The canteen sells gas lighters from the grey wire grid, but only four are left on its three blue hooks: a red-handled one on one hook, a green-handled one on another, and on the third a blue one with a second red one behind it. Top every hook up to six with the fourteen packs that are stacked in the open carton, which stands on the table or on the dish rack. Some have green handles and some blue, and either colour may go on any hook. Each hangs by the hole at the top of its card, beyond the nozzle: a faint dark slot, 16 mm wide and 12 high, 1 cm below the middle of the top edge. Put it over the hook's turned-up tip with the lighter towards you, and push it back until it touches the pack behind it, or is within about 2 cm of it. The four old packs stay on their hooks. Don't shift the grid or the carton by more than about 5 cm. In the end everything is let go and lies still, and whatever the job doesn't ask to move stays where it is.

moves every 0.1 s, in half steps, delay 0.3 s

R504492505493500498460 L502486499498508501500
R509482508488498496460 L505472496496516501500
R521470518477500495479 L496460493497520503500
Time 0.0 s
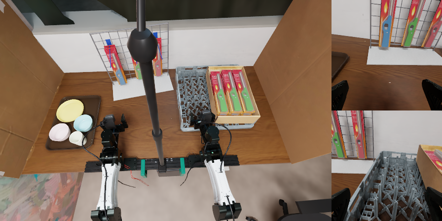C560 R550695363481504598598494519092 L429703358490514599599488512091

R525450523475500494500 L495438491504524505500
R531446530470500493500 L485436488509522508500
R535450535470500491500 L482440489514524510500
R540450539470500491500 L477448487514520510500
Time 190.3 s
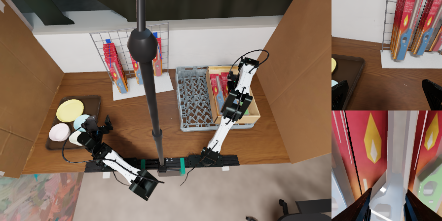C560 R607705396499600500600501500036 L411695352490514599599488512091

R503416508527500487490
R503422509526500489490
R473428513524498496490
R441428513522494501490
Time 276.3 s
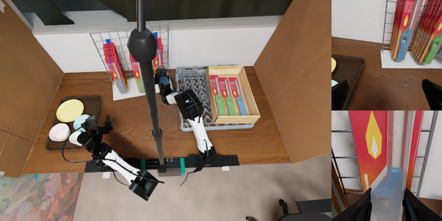C560 R490701449479497598598500521036 L411695352490514599599488512091

R497500524
R499500522
R501500516
R501494510499502503490
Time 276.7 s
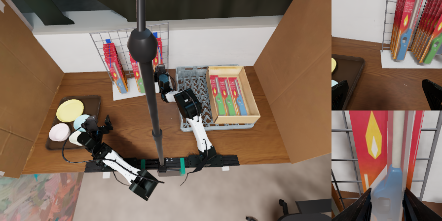C560 R490701453479497598598500521036 L411695352490514599599488512091

R503488508500502500490
R502488506
R501488504
R503490503
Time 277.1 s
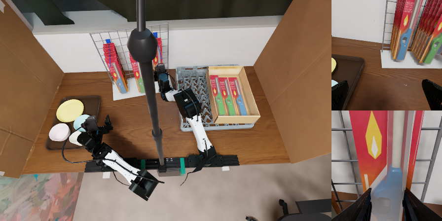C560 R489701455479497598598500521036 L411695352490514599599488512091

R501490504
R501490504
R503490503
R503490503
R503490503
R503492503
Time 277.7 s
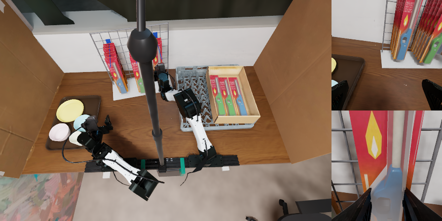C560 R489701455479498598598500521036 L411695352490514599599488512091

R503492501
R503494501
R502496499
R500496500
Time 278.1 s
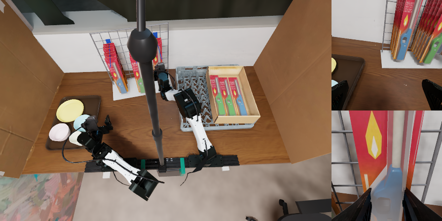C560 R489700455479497598598500521036 L411695352490514599599488512091

R500496500
R500494500
R500496500
R500496500
R500496500
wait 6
R500498500500500500515
R500498500500500500515
R502498499500500500513
hold
hold
hold
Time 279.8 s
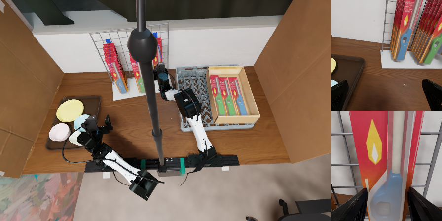C560 R489700456479497598598500521049 L411695352490514599599488512091

R499478465503500503500
R498454431508500506500
R513460411503500508500
R518478408496498506500
R520506420489498504500
